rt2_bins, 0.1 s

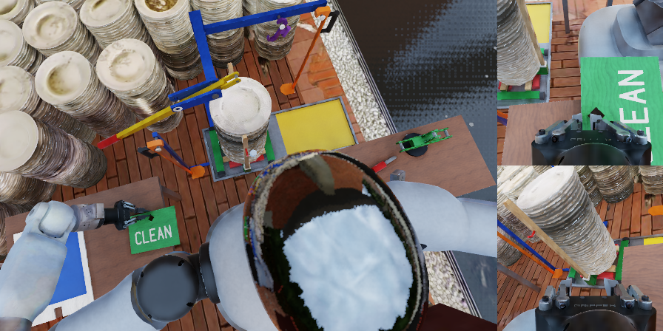R 153 -276 516, 60 49 -63, 22 -86 -46, 48. L 203 375 512, -5 -54 -84, -99 10 0, 13. Camera 50 58 1474, 22 -6 -97, -28 -96 0

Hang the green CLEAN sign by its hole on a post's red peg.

0 131 137 125 130 130 130 146 128 128 128 128 128 128 255
